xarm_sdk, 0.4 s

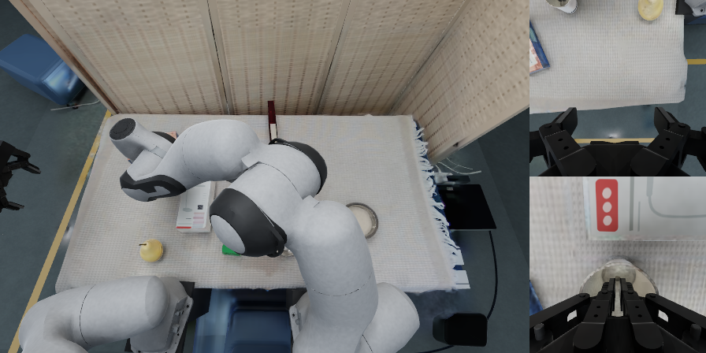R 399 307 65, 0 0 -100, -100 -5 0, 6. L 246 529 333, 0 0 -100, -100 -1 0, 85. Camera 79 -67 884, 40 2 -91, 7 -100 1
right.set_servo_cartesian([398.8, 306.8, 65.3, 180.0, 0.0, -87.0])
right.set_gripper_position(57)
left.set_servo_cartesian([245.9, 529.5, 332.8, -179.9, -0.2, -89.6])
left.set_gripper_position(849)

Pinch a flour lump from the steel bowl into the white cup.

right.set_gripper_position(210)
left.set_servo_cartesian([245.9, 529.5, 332.6, -179.8, -0.2, -89.4])
